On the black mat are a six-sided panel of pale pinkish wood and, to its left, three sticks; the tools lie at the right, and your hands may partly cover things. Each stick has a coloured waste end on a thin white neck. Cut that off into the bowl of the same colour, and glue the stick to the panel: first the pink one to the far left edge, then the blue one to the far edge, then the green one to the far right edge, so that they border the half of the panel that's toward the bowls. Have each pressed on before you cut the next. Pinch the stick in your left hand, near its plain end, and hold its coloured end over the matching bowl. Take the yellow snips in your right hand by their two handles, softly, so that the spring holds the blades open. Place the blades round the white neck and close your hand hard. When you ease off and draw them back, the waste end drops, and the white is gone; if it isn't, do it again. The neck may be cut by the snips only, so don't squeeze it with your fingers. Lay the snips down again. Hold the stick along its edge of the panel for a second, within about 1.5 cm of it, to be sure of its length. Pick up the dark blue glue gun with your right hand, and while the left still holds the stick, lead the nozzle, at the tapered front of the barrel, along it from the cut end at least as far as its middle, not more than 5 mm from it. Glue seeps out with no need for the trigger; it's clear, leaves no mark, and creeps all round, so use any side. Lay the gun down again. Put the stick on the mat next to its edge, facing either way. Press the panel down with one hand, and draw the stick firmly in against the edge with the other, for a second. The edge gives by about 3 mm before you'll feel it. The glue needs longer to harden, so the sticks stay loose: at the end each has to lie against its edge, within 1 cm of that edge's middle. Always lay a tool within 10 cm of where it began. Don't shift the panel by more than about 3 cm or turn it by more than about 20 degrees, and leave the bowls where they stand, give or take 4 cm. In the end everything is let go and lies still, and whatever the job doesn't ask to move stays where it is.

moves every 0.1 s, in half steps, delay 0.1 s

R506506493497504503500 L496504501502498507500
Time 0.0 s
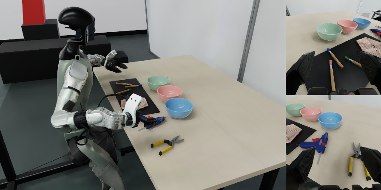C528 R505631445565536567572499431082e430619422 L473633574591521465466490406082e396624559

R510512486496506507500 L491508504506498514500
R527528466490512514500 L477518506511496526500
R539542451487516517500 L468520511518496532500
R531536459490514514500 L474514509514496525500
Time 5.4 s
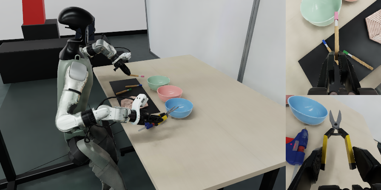C528 R516638452587535535548459422055e432625427 L483636561566574486465513407007e414610572

R489488572478496475500 L546498463517516505495e565478504
R492490577476496474500 L552500459517516505495
R492490571478496477500 L551498461515516504495
R491494572476496476500 L550504463516514509495
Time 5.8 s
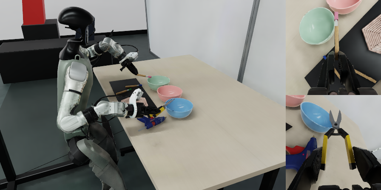C528 R515637462590528532543445429055e432627429 L492633555566574486456522413007e426607573

R490496576473496478500 L557500469521514506495
R491496572477496479500 L555498468519514506495
R489498572474496482500 L556504473521512508495
R489502574472496481500 L561500468521512508494
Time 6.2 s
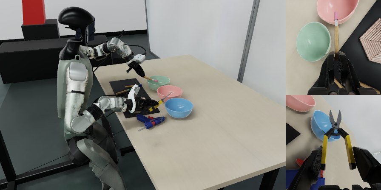C528 R514636476593521531536429440055e439631433 L502633546560579486445529421007e440603569

R491502568473496484500 L559498469519512506494
R489506568471498485500 L557502477521512506494e554456464
R491506566471500485500 L553502482521512506494e546458463
R492504564471498485500 L550500479519512506494
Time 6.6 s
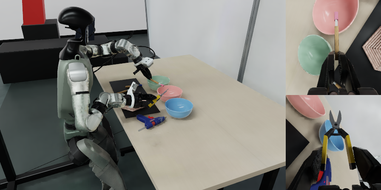C528 R513637489594518530531417453055e447634440 L511634540555583491437534430007e451598563

R493504540480500490500 L531500488512506503494
R493502531481498492500 L525492499509504498494
R494502534483498495500 L521488500507504498494
R496500536483498495500 L522484496507506496494
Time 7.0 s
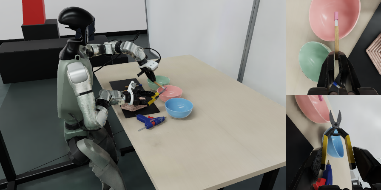C528 R513638496595517527526410465055e453635447 L515636538550586494432535435007e456595559

R495500530485498496500 L520482495506504495494
R495500526487498494500e503506526 L518482497506504495494
R497498524489498495500e497506524 L518482497504502495494
R498494522490498493500 L516480496504502493494
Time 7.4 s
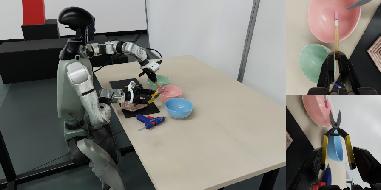C528 R512639500595518526525407474055e457635452 L516637538549587495430535438007e457594557

R497494524487496494500 L513478498502502492494
R497492524485496494500 L513476498502502492494
R496492520491498495500 L513476498502502492494
R497494512e488506511 L513476500502500492494
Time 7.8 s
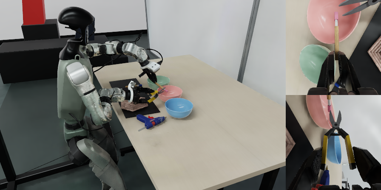C528 R512639503595518525522404482055e458635455 L517637538549587495430536438007e457594557

R498492508e484508506 L509484498
R500488508 L506490500
R502488507 L504494499
R500492506 L502496499
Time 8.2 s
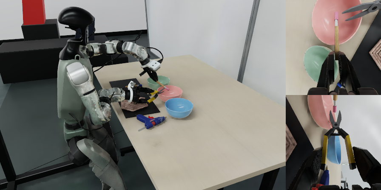C528 R512639503595518524522404483055e457636456 L518635538551586496431538439007e458593556

R500492506
R501494504
R499496504
hold
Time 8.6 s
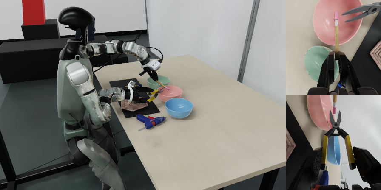C528 R512639504595517525522404483055e456636456 L518635538551586496431538439007e458593556

hold
hold
hold
R503502511
R506504523
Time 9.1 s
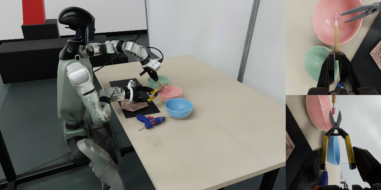C528 R512638504595516525521404482055e457636457 L518635537551586496431538439007e458593556

R513504529
R517504526
R521500521e493504523
R519500520e489504522
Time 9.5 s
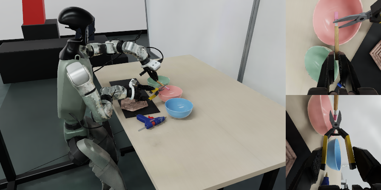C528 R514639509595517525522404482055e457636461 L518635537551586496431538439007e458593556

R515498513
R511504505
R506500502
R501498502
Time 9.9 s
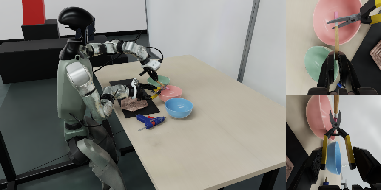C528 R516639511595517525521404483055e456636464 L518635537551586496431538439007e458593556

R501498502500498500467
R499500502500498500467
R499500502500500500479
R500500500502500501486
